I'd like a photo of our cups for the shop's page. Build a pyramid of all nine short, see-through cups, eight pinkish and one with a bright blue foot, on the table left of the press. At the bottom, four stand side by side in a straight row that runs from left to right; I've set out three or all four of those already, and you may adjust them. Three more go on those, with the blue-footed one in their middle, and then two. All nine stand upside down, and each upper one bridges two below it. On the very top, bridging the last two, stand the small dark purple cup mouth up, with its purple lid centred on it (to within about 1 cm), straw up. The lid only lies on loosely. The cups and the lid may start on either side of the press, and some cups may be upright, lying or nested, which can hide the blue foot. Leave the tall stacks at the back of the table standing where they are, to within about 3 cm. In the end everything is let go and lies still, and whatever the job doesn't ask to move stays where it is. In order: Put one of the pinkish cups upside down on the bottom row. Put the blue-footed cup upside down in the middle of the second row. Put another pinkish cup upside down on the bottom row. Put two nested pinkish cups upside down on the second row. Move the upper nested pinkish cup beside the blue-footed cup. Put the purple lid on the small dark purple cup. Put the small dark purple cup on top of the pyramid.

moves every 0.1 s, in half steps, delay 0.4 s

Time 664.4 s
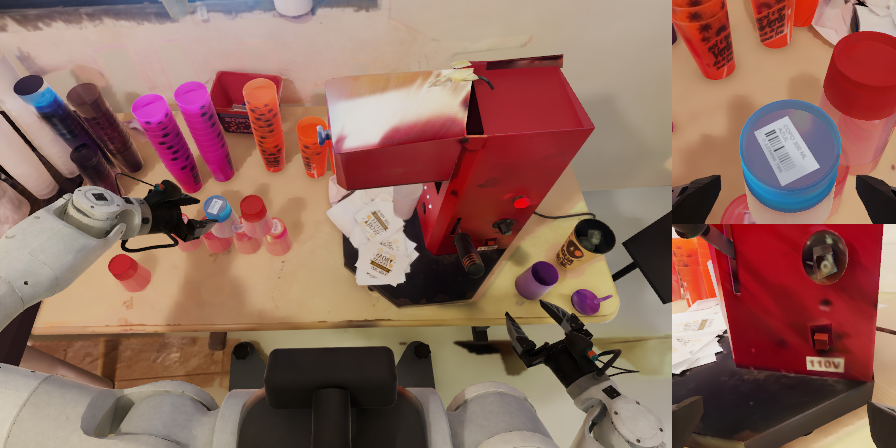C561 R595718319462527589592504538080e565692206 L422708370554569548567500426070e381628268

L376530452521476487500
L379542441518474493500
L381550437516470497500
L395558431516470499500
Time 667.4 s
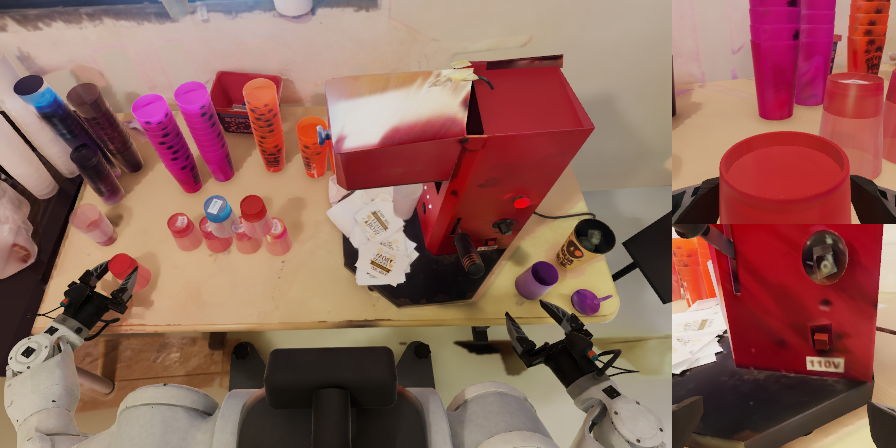C561 R595718319462527589592504538080e565692206 L370738350539517591592500461058e393686243

L500486500
L502472500
L518444509500504500490
L537426514500508500490
L561404525502512500490
L579396530500514500490
L592400546500516500490
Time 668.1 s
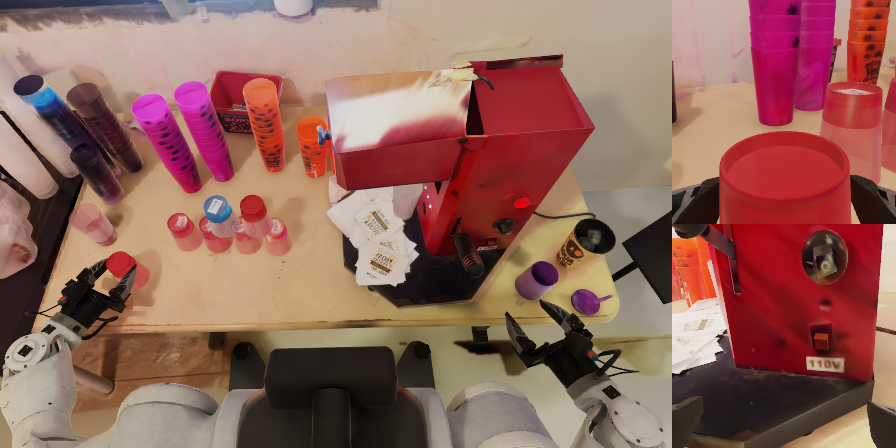C561 R595718319462527589592504538080e565692206 L371733351539518590592500460058e392683240

L600412558502518502490
L599442570502516502490e492504540
L599466580502514500490e497518560
L581488576504510498490
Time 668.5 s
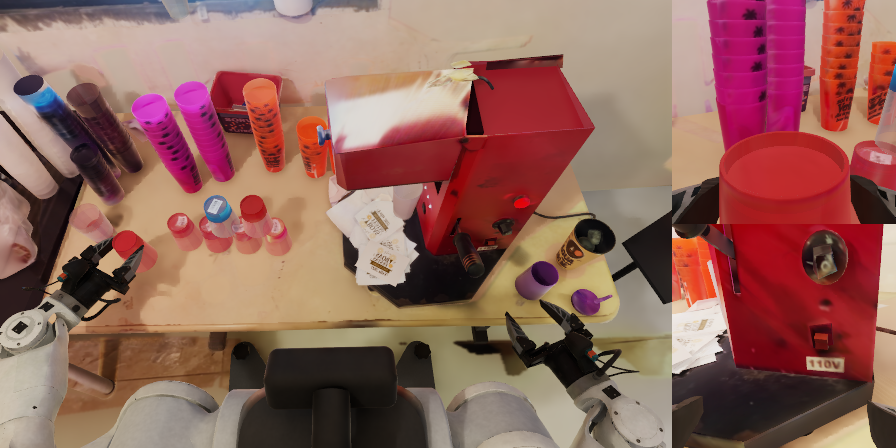C561 R595718319462527589592504538080e565692206 L385713358547518586588499452058e388677236

L563502565504508500490
L536512544
L521512527
L507508512
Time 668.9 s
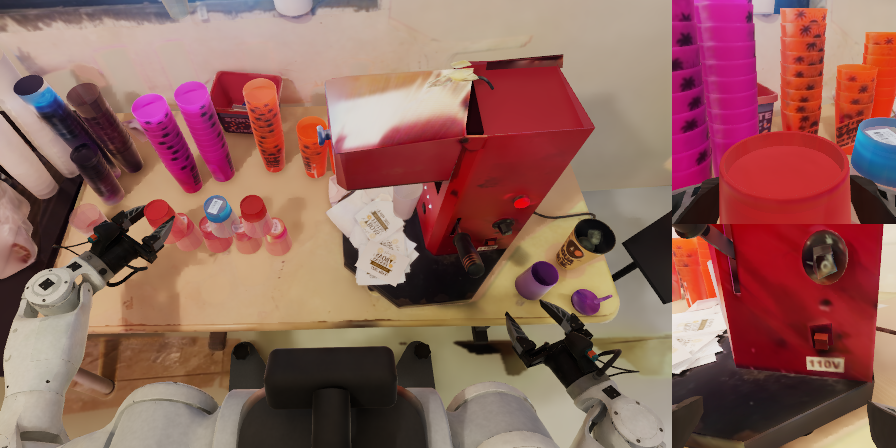C561 R595718319462527589592504538080e565692206 L404706373555518581583500444058e387677243

L502502504
hold
hold
hold
